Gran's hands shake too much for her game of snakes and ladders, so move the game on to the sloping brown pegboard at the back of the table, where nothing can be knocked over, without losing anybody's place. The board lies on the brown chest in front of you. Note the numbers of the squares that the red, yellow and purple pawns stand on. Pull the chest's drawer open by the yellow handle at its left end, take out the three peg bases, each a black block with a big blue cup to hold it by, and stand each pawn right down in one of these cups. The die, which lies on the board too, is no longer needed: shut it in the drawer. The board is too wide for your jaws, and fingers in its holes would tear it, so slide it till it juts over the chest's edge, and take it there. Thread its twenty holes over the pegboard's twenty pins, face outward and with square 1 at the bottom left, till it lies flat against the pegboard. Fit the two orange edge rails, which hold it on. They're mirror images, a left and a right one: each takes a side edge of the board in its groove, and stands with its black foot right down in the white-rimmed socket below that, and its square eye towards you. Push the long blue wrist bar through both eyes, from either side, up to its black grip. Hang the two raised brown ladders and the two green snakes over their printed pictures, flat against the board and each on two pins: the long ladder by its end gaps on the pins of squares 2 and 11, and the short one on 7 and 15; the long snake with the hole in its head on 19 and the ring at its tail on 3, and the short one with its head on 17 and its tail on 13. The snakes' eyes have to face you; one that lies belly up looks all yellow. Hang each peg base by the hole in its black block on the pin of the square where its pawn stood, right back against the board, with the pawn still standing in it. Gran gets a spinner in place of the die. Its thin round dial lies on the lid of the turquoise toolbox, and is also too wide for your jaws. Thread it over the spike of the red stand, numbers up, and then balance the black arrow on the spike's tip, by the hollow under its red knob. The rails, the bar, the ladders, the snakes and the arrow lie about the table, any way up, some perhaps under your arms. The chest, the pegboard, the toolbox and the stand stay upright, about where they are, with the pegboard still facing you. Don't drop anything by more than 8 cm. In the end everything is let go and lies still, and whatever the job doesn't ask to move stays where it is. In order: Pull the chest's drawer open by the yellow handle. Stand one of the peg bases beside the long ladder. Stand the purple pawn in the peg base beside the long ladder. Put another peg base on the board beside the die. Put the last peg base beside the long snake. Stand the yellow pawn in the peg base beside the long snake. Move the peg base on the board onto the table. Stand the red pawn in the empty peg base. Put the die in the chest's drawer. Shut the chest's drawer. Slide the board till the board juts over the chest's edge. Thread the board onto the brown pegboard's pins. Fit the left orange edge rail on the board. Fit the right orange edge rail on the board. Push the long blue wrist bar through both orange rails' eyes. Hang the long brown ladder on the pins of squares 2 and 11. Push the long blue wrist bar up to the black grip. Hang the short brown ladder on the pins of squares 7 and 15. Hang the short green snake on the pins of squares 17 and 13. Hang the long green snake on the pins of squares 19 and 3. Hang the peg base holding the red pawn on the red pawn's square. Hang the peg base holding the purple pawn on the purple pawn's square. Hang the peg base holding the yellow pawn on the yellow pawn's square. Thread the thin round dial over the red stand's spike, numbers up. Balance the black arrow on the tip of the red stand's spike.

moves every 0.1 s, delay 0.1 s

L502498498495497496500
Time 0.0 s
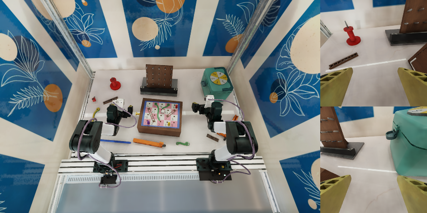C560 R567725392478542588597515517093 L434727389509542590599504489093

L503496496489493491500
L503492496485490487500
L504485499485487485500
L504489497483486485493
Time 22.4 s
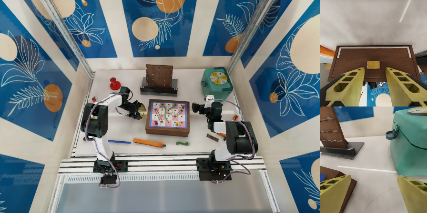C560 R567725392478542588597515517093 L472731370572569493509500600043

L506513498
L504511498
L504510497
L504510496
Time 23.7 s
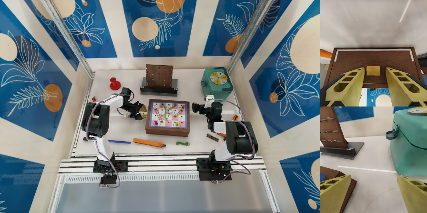C560 R567725392478542588597515517093 L473733370572569494509500600043

L502506497
L502506497
L502506497
L502506498
L502506498
L502505498
L502504499
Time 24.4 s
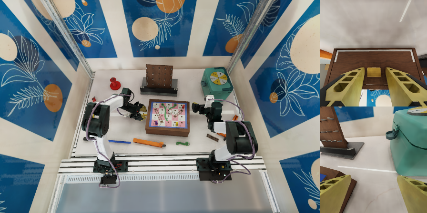C560 R567725392478542588597515517093 L474733370572569493509500600043

L501504498
L501503498
L501503498
L501503499
L501503499
L501503499
L501503499
L501503499
L501503499
L501503499
L501502499
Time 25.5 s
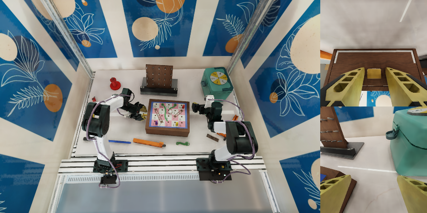C560 R567725392478542588597515517093 L474734370572569493509500600043

hold
L501500500500500500460
L500500500500500500460
L500500500500500500479
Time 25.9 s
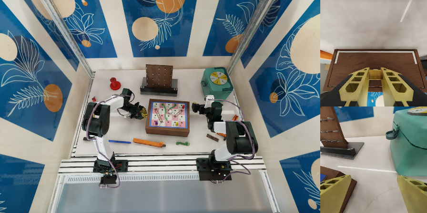C560 R567725392478542588597515517093 L474734369572569493509501600021

L500500500501500500479
L500500500501500500479
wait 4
L492500500
L483500501
L476500501
L470500501
L468500501
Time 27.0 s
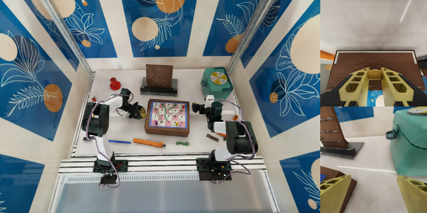C560 R567725392478542588597515517093 L471734370573568493509500600021

L469500501
L469500501
L469500501
L468500501
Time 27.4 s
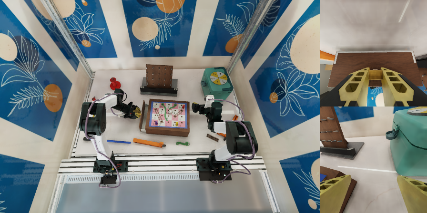C560 R567725392478542588597515517093 L463734371573568495508499600021

L468500501
L469500501
L469500501
L468500501
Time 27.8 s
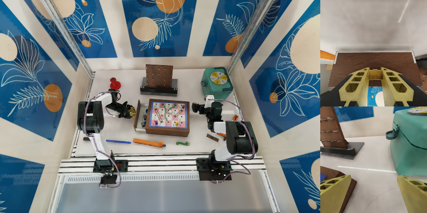C560 R567725392478542588597515517093 L454734371573568495508499600021

L468500501
L470500501499502501490
L472500500499502501490
L476500500499502501490
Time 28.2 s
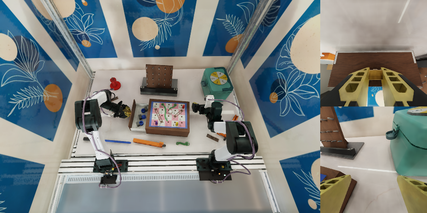C560 R567725392478542588597515517093 L446734372573568495508499600021

L480500500499502501490
L483500499499502501490
L484500499499502501490
L484500499499502501490
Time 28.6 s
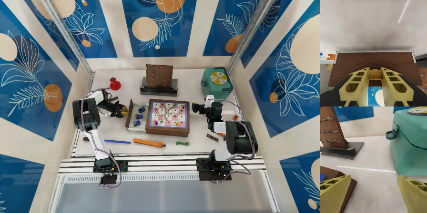C560 R567725392478542588597515517093 L441734372574568495508499600021

L483500499499502501490
L483500500499502501490
L483500500499502502490
L483500499499502502490
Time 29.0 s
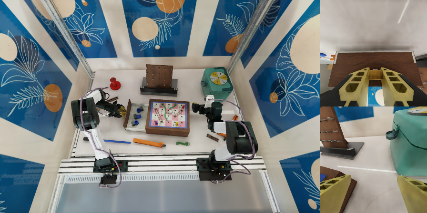C560 R567725392478542588597515517093 L438734373574568495508499600021

L483500499499502501490
L482500500499502501490
L481500499499502502490
L479500499
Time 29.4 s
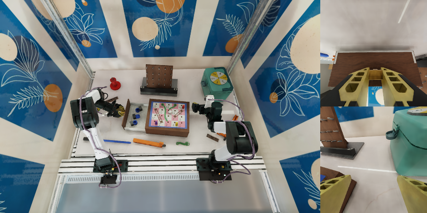C560 R567725392478542588597515517093 L436734373574567494509499600021

L477500499
L478500499
L477500498
L476500499499501503490
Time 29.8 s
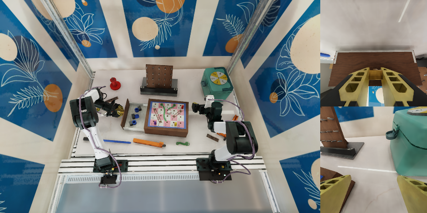C560 R567725392478542588597515517093 L435734373575566493509499600021

L478500499499501503490
L477500499499501503490
L476500498499500503490
L477500498499500504490
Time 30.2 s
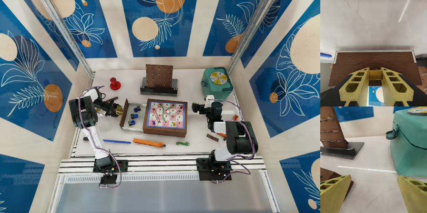C560 R567725392478542588597515517093 L433734374575566493510499600021

L479500498499500504490
L481500499499501504490
L482500499499501504490
L482500499499501504490
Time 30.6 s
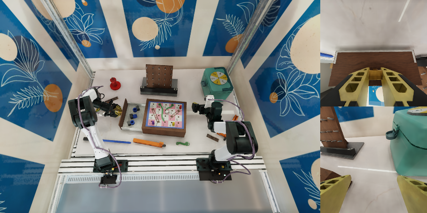C560 R567725392478542588597515517093 L432734374575565493510499600021

L483500498499500504490
L483500498499500504490
L483500498499500504490
L483500498499500504490
L483500498499500504490
L485500499499501504490
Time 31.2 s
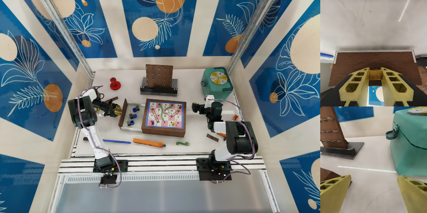C560 R567725392478542588597515517093 L431734374575566493509499600021

L489500499499501504490
L494500499499501503490
L497500499
L498500499
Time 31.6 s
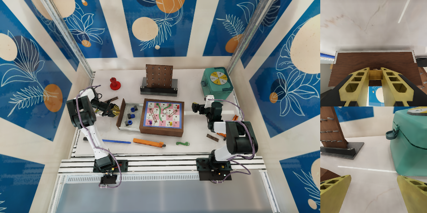C560 R567725392478542588597515517093 L428734374574567494509499600021

L498500499
L498500499
L498500499
L498500499
L499500498
hold
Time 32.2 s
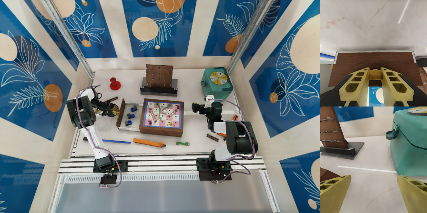C560 R567725392478542588597515517093 L427734374574567493510499600021

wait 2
L498500498
L495500499
L493499499
L491499499
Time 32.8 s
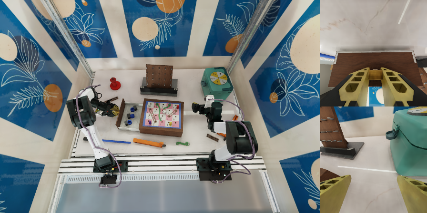C560 R567725392478542588597515517093 L427734374573568493510499599021

L494499498
L497499498
hold
hold
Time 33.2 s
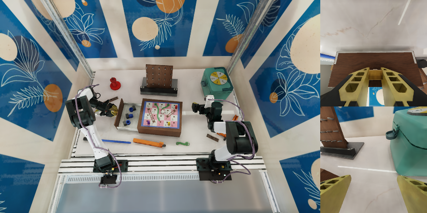C560 R567725392478542588597515517093 L424734374572569493510499599021

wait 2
L501499499499500499519
L501499499499500499519
L501499499499500498516
L508497501500499495500
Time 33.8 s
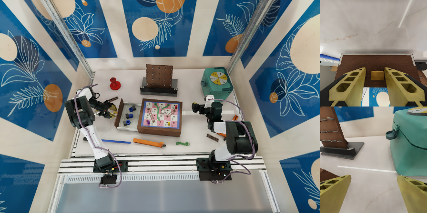C560 R567725392478542588597515517093 L421735373569572492511501599038

L514496502501500494500
L516495503502500493500
L509485504502499493500
L503474505502499493500
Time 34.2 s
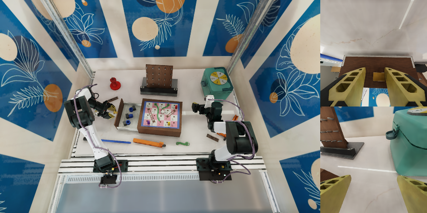C560 R567725392478542588597515517093 L420736373568573491511503599038

L495465510504500494500
L491461513507501495500
L497466516510506498500
L504472518512510501500
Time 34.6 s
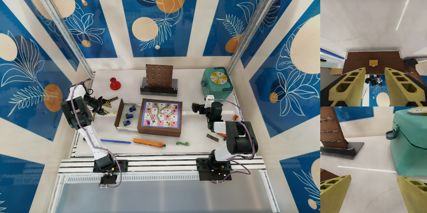C560 R567725392478542588597515517093 L414728376566575495510498599038

L513477519512515503505
L518480518512517504505
L526483517512520504505
L531485514511521504500
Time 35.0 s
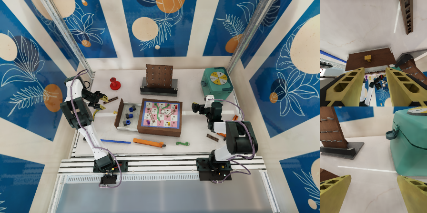C560 R567725392478542588597515517093 L409719382556583497523487596043

L532487513511522504500
L532487512511522505500
L533487511511522505505
L535488511511523506505
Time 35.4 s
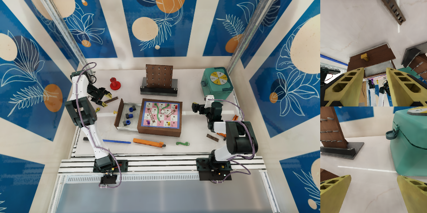C560 R567725392478542588597515517093 L414716386546589493544484588046

L536487510511523506505
L536486509511524506500
L537486508511524505500
L536486507512524505500
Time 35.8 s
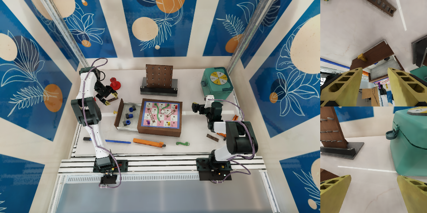C560 R567725392478542588597515517093 L420715388533594490565486575051

L537487506511524505505
L538486506512525505505
L538486507513525505500
L539486507514525505500
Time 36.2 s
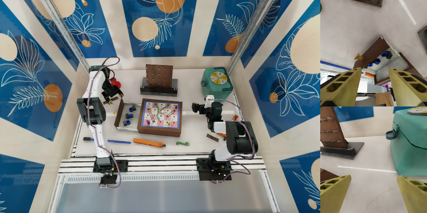C560 R567725392478542588597515517093 L426716388522596486579490560056

L539488508515525505500
L539490508516525505500
L539498507515526505500
L539504506513526504500
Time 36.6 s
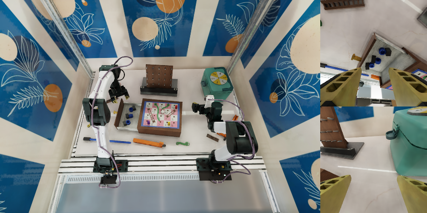C560 R567725392478542588597515517093 L434715388508599487592497539056

L534513507512521502500
L529517508512517500500
L525516508512512498500
L524509511512510496500
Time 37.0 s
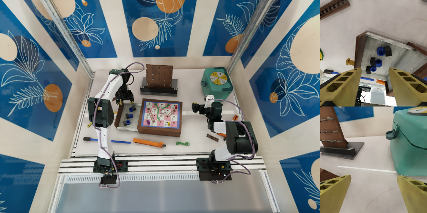C560 R567725392478542588597515517093 L440722386496599489598506518056

L524504512512507494500
L524502512511506493500
L523502509510505492500
L523502508509505492500
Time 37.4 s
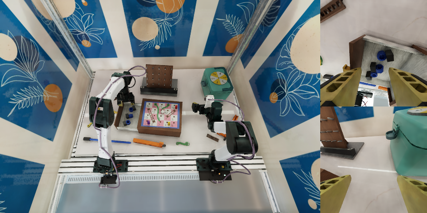C560 R567725392478542588597515517093 L440727387493599491599508515056

L523501507509504492500
L523500507509504492500
L522502507508504492500
L522502506507504493500
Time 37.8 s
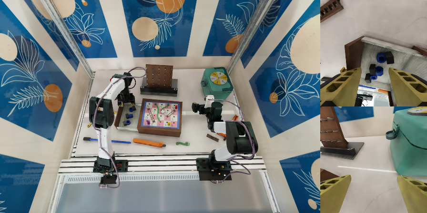C560 R567725392478542588597515517093 L441729387493600493599508514056

L521502506507504493500
L521501506506504493500
L520500505506503493500
L520499505506503493500
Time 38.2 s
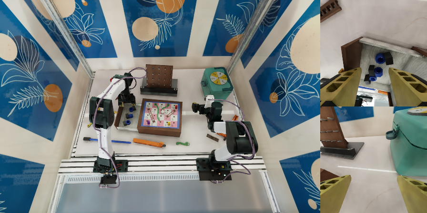C560 R567725392478542588597515517093 L441729388493600494599507514056

L520499505506503493500
L520499505506503493500
L520499505506504493500
L520499505506504493500
L518499505505503493500
L517498505505503493500
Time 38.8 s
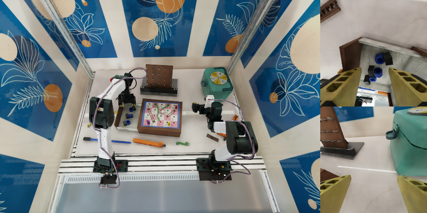C560 R567725392478542588597515517093 L442730388493600495599507513056

L517498505505502493500
L517498505505502493500
L517498505505502493500
L517498505505502493500
L517498505505502493500
L515497504504502494500
L512495504503502495500
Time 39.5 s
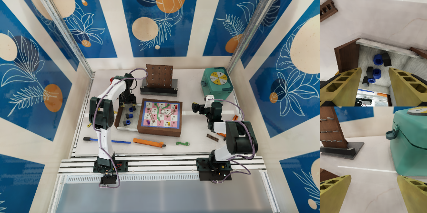C560 R567725392478542588597515517093 L443731388495600497599505513056

L508494502502501496500
L506494501502501497500
L505494501
L504495501
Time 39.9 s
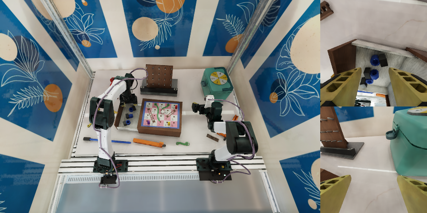C560 R567725392478542588597515517093 L445730389497600498599503512056

L504496500
L504496500
L504496500
L504496500
L504496500
L504496500
L504496500
L504496500
L503496500
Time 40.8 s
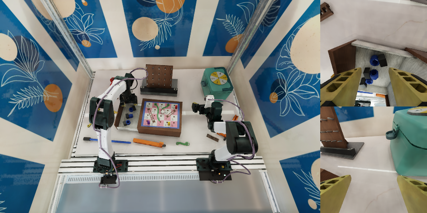C560 R567725392478542588597515517093 L445730389498600499599502512056

L503496500
L502498500
hold
hold
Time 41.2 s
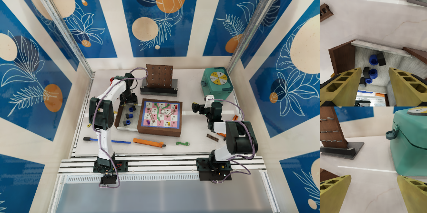C560 R567725392478542588597515517093 L445729389499600500599501512056

hold
L503505504502500499512
L504512508504500499512
L505518507504499499506
L504521505503499499500
